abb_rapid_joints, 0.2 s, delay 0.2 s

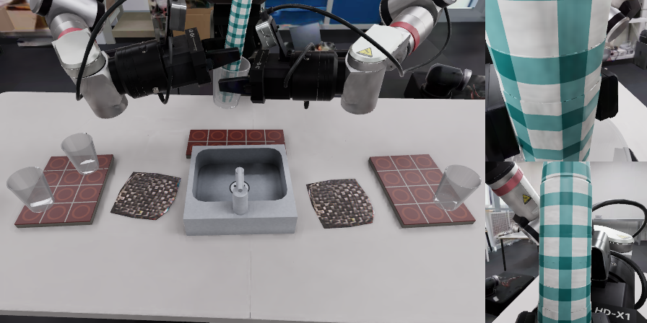R joints -32 -37 27 -91 43 -72 -7, 260 1 343, -24 96 14, 97 25 -4, 32. L joints -32 43 -35 -96 -49 -60 12, 257 -2 290, -17 -98 -9, -98 18 -4, 66. Camera 811 32 600, -72 -1 -69, -2 100 0
T_ROB_R: MoveAbsJ [-32.3,-37.0,27.3,-91.0,43.1,-71.7,-7.1], vmax, fine, tool0;
T_ROB_R: g_MoveTo 31.8;
T_ROB_L: MoveAbsJ [-32.2,43.1,-34.7,-95.8,-49.4,-59.6,11.6], vmax, fine, tool0;
T_ROB_L: g_MoveTo 65.8;

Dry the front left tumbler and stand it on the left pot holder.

T_ROB_R: MoveAbsJ [-33.6,-36.7,27.7,-89.5,42.6,-73.1,-6.9], vmax, fine, tool0;
T_ROB_R: g_MoveTo 0.0;
T_ROB_L: MoveAbsJ [-33.6,42.8,-35.0,-94.5,-49.2,-60.9,11.9], vmax, fine, tool0;
T_ROB_L: g_MoveTo 24.5;
